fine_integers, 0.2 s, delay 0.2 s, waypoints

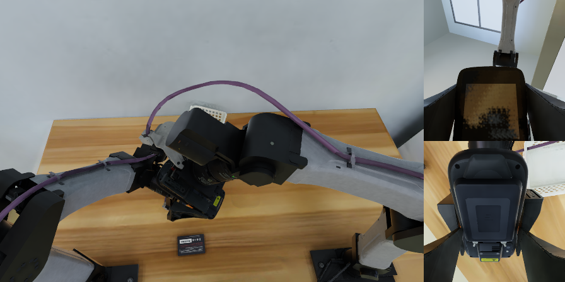R 153 71 238, 25 47 -84, 87 -49 -2, 67. L 135 42 196, -49 -87 -11, 87 -49 -2, 75. Camera -47 72 742, 52 -7 -85, -8 -100 4
15292,7087,23808,-23846,-13946,-6804,6699,13462,4206,19617,16744,9996,-15077,7492

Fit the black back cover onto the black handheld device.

15167,7113,26372,-23517,-13664,-7450,6646,13409,4208,19564,16711,9933,-15243,3384
